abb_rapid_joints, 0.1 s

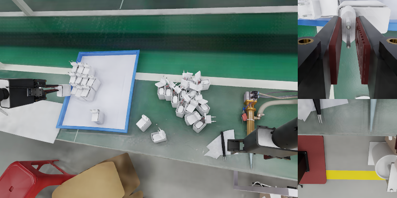R joints -69 62 126 -110 44 141 15, 446 -430 117, 0 3 -100, 0 -100 -3, 86. L joints 42 60 -61 -102 -33 97 31, 604 342 138, 53 1 -85, -85 3 -53, 12. Camera 330 -252 765, 37 24 -90, 17 -97 -18
T_ROB_R: MoveAbsJ [-69.4,61.6,126.1,-110.0,44.2,141.5,14.6], vmax, fine, tool0;
T_ROB_R: g_MoveTo 85.6;
T_ROB_L: MoveAbsJ [42.0,60.0,-60.5,-102.0,-32.8,97.1,31.0], vmax, fine, tool0;
T_ROB_L: g_MoveTo 12.0;

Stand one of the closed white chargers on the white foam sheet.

T_ROB_R: MoveAbsJ [-69.5,61.8,126.1,-110.2,44.2,141.6,14.8], vmax, fine, tool0;
T_ROB_L: MoveAbsJ [41.0,59.3,-61.4,-102.4,-34.7,98.0,32.0], vmax, fine, tool0;
T_ROB_L: g_MoveTo 0.0;
